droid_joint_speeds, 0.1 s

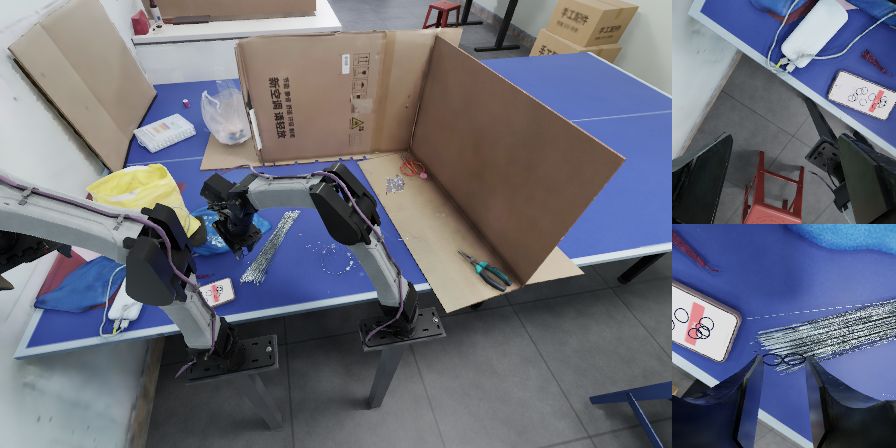R joints 54 119 97 -43 0 17, 265 176 84, 24 33 -91, 61 -78 -13, 35. L joints 79 89 116 -92 23 39, 97 476 330, 45 31 -84, 57 -82 1, 87. Camera -306 14 793, 66 -12 -75, -18 -98 0

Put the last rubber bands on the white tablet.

[0.28, 0.23, 0.34, -0.06, -0.01, -0.26, 0.64, 0.00, 0.00, 0.00, 0.00, 0.00, 0.00, 0.00]
